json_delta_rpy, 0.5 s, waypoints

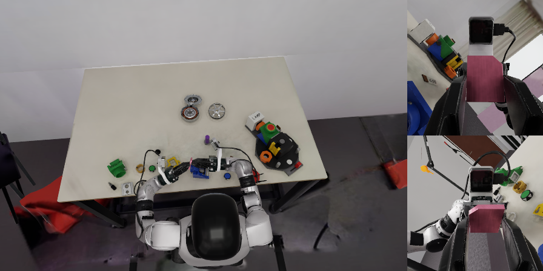R 294 54 135, 7 100 7, 62 1 -78, 33. L 288 78 131, 38 -88 28, -62 -2 78, 34. Camera -100 35 1049, 49 -3 -87, -5 -100 0

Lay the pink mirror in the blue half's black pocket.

{"right": {"position": {"x": 0.2, "y": 0.2, "z": -0.2}, "rotation": {"roll": 0.6, "pitch": 0.0, "yaw": 0.2}, "grip": 0.24}, "left": {"position": {"x": -2.1, "y": -1.9, "z": 0.0}, "rotation": {"roll": 0.7, "pitch": 0.1, "yaw": -0.1}, "grip": 0.53}}
